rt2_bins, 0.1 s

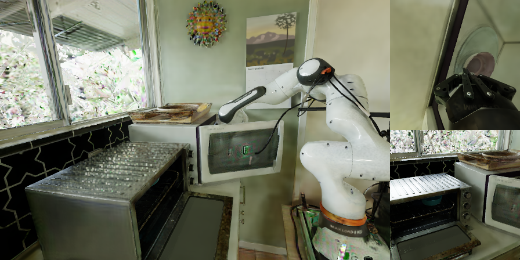R 583 -325 100, 50 21 -84, 77 32 55, 4. Camera 239 661 476, 37 -90 -22, -93 -37 -4

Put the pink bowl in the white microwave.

0 128 128 128 128 128 128 202
